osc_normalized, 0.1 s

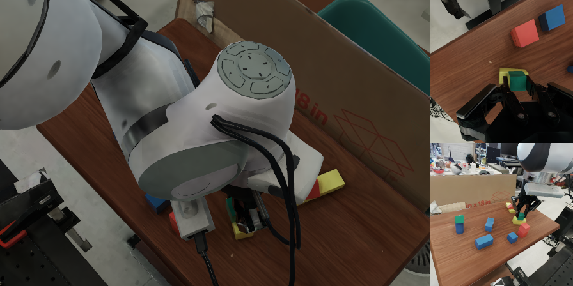R 547 -47 54, 0 0 -100, 39 92 0, 37. Camera 328 -243 792, 31 36 -88, 75 -66 0

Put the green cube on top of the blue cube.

[0.001, 0.000, 0.002, 0.003, -0.002, -0.001, 1.00]
